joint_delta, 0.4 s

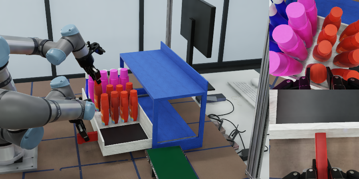R joints 150 -44 69 -127 -107 55, 358 355 66, 31 1 -95, 6 -100 0, 18. L joints -44 -74 -125 -47 80 20, 443 569 256, 39 17 -91, 40 -91 0, 31. Camera 269 -1102 1005, 19 88 -43, 98 -21 0

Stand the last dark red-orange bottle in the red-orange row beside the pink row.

R500498499500500500483 L488463474565505488469
